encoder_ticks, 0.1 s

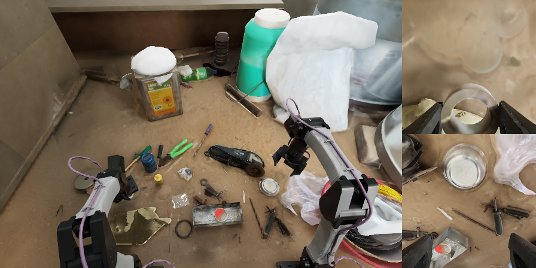R joints 2 110 107 -91 -5 48, 340 -282 201, -8 8 -99, -71 -70 0, 65. L joints 12 88 56 -43 -5 -21, 304 390 100, 24 14 -96, 55 -83 1, 46. Camera -61 72 916, 64 -2 -77, -3 -100 -1
2076,3303,3262,1013,1993,2590,65,2182,3054,2685,1564,1989,1809,46

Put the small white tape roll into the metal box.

2076,3303,3262,1013,1993,2590,65,2098,3000,2658,1552,1963,1743,40
